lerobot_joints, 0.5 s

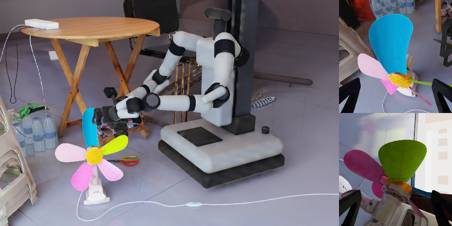R joints -13 32 -27 -92 -52 -35 -15, 560 -17 286, 46 81 -35, 33 21 92, 89. L joints -34 28 -15 -80 7 8 -71, 655 106 415, 24 -82 -52, -97 -18 -18, 89. Torso joints 49. Base. Camera 1145 1571 1001, -45 -83 -34, -88 48 0
{"right_j1.pos": -13.2, "right_j2.pos": 32.3, "right_j3.pos": -27.1, "right_j4.pos": -92.0, "right_j5.pos": -52.1, "right_j6.pos": -34.7, "right_j7.pos": -15.4, "right_grip.pos": 99, "left_j1.pos": -34.0, "left_j2.pos": 28.5, "left_j3.pos": -15.2, "left_j4.pos": -80.2, "left_j5.pos": 7.2, "left_j6.pos": 8.3, "left_j7.pos": -71.1, "left_grip.pos": 99, "t1.pos": 49.3, "forward.pos": 0.0, "left.pos": 0.0, "turn_left.pos": 0.0}

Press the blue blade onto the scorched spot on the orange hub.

{"done": true}
